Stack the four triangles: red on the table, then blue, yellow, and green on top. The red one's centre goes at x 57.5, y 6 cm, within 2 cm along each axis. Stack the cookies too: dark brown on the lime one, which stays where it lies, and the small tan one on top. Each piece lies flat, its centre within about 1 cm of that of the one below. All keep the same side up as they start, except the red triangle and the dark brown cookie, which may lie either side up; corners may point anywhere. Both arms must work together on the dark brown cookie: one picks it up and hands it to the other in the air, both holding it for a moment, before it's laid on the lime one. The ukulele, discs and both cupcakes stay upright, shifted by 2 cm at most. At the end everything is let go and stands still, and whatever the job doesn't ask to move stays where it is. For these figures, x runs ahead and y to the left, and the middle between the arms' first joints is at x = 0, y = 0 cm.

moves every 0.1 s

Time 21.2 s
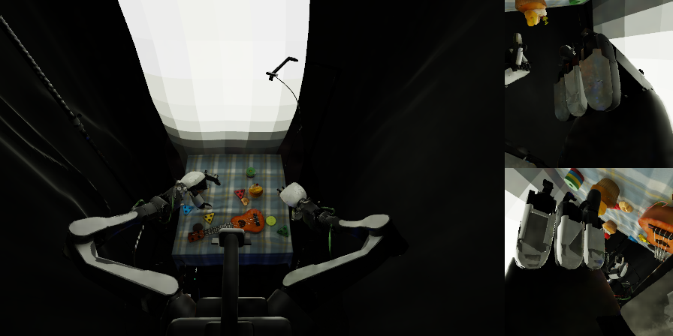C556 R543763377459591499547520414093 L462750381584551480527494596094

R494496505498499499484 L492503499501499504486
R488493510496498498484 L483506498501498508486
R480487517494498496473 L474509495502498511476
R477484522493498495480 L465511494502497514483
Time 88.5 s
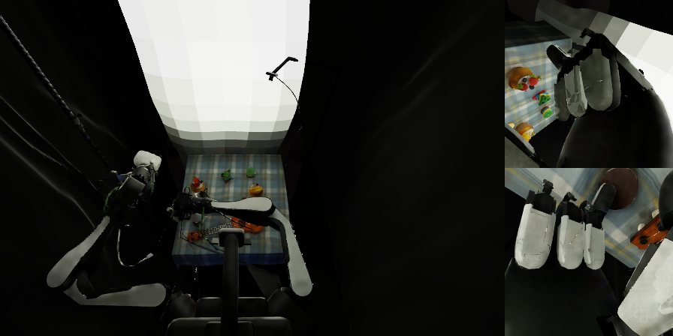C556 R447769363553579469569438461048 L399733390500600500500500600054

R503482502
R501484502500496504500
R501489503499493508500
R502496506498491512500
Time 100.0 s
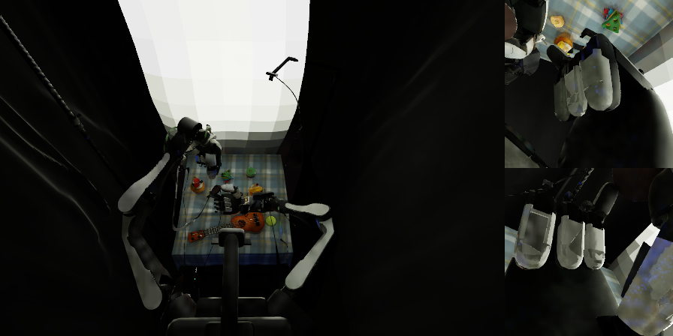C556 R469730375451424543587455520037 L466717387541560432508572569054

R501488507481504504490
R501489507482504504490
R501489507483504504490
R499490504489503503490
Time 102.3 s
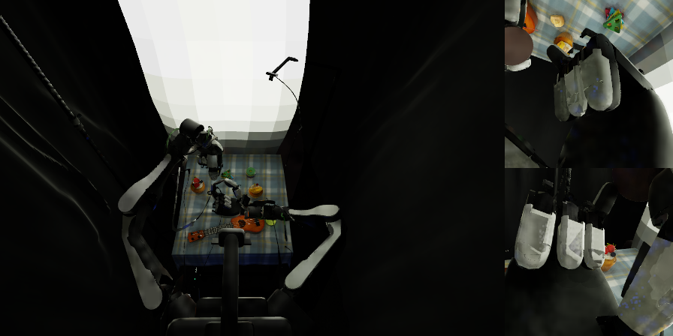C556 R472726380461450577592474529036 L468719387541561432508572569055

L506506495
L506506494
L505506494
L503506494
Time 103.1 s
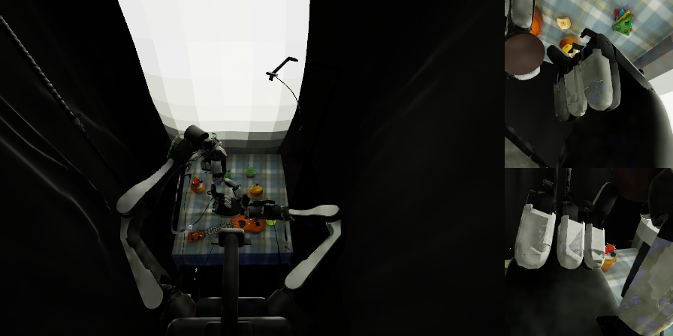C556 R472726380461450577592474529036 L471723383541560431508572569055

L502503497
L501502498500500501468
L500501499500500501468
L500500499500500500477
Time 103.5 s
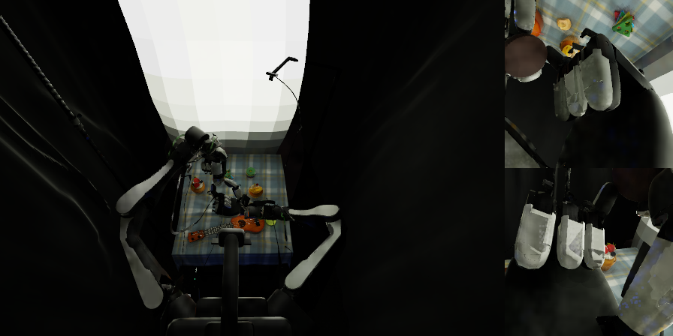C556 R471726380462450578592474529036 L471723383540561432507572569043

L501500499500500500485
L500500499500500500486
L500500499500500500486
hold
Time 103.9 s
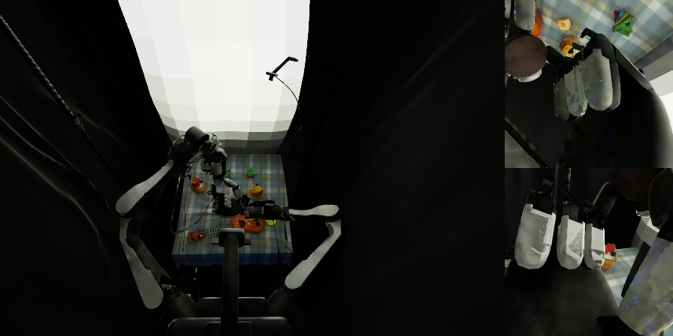C556 R471726380461450578592474529036 L471723382541561432507572569043

hold
hold
hold
R500500500500500500528
R500500500500500500528
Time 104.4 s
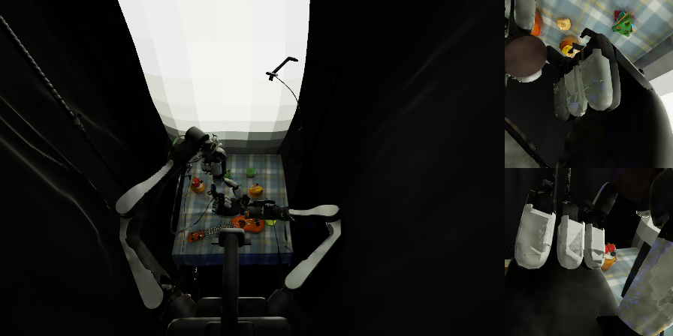C556 R471726380461450578592474529042 L471723382540561432507572569043

R500500500500500500521
R500500500500500500513
R500500500500500500508
R500500500500500500506
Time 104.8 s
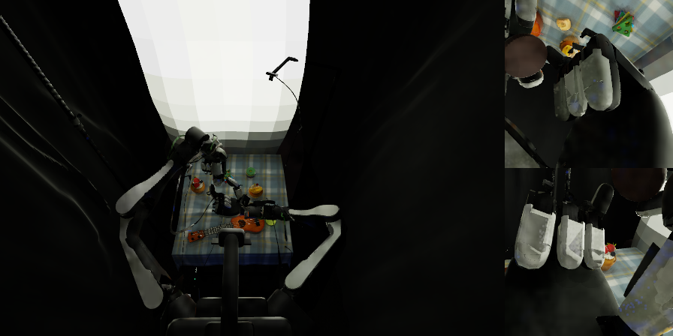C556 R471726380462450578592474529053 L471723382540561432507572569043

R500500500500500500505
R500500500500500500505
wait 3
R502504494
R505507489
R511511487495501501500
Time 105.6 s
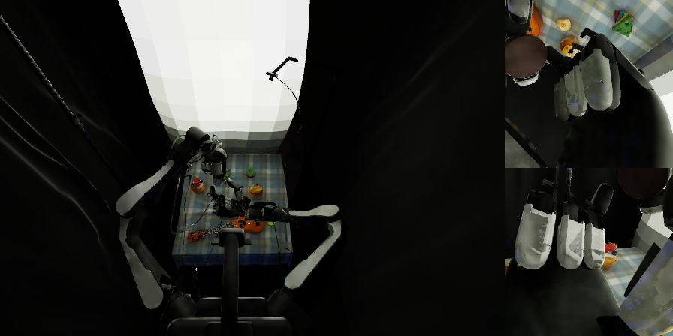C556 R473728377462450578592474528055 L471724382540561432507572569043

R515511488490502501500
R521510493485504503500
R525507497482505504500
R528506501481506504500
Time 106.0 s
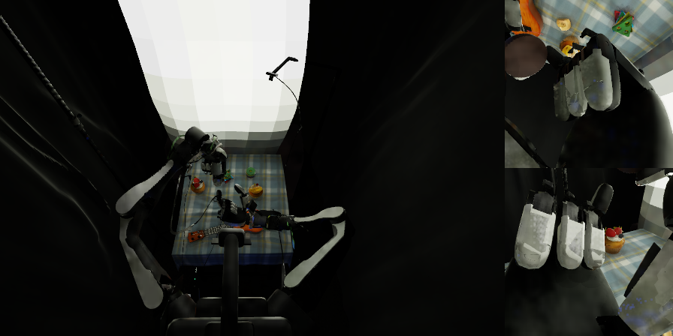C556 R480731376469466589595484527055 L471724382540561432507572569043

R529505502481506503500
R529505503481506503500
R529505504481506504500
R530504504481506504500
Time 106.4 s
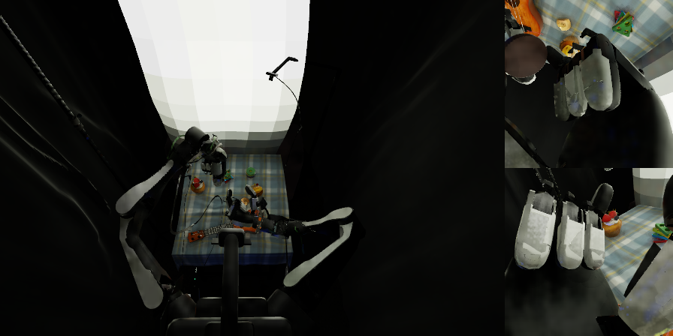C556 R489734377477487596597495523055 L471724382540561432507572569043

R530504504482507504500
R530503504482507503500
R530504505482507503500
R531503505483507503500
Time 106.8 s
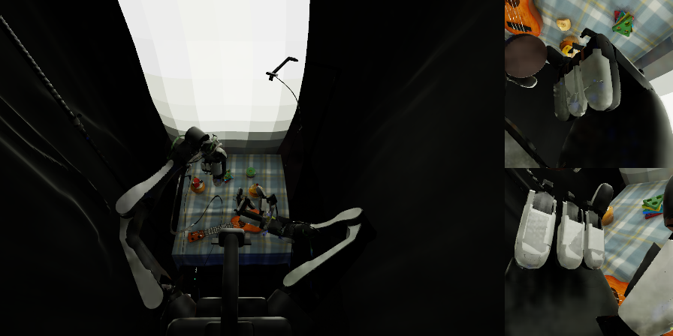C556 R502737379487515598599507513055 L471724382540561432507572569043

R531504505482507504500
R531503505482507504500
R532503506483508503500
R532503506483508503500
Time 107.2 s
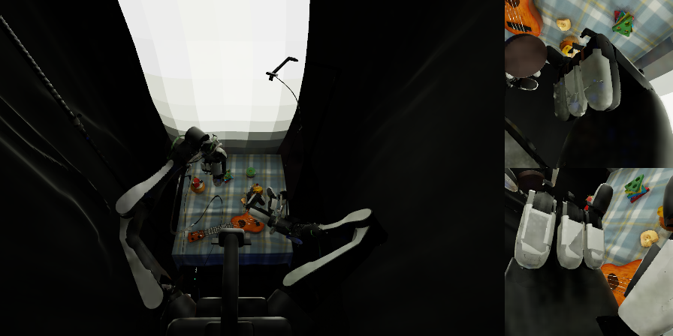C556 R513739381494540591599516500055 L471724382540561432507572569043

R532503506483508503500
R532503506484508503500
R533503506484509503500
R533504506484509503500
